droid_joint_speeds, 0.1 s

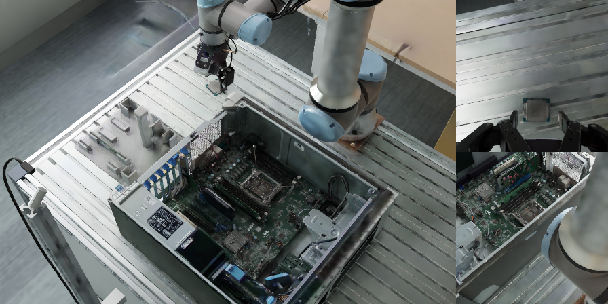R joints 3 -88 138 -139 -91 -74, 149 -359 30, 0 0 -100, 21 98 0, 66. Camera 923 356 1153, -44 -38 -81, -65 76 0

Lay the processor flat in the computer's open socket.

[0.00, 0.02, 0.00, -0.02, 0.00, 0.00, 0.21]
